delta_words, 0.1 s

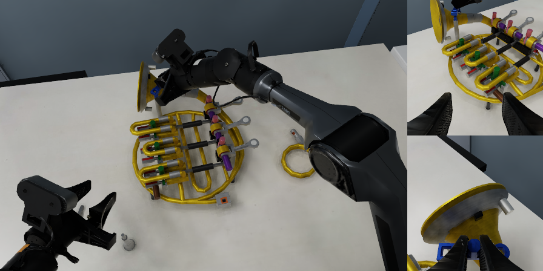R -95 570 530, -68 60 41, 52 0 86, 10. L -185 542 237, 39 43 81, 90 0 -43, 46. Camera 736, 0 83 55, 100 0 0

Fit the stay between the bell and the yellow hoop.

R right 1 down 8 away 2 tipaway 0 close 10 L right 0 tipaway 0
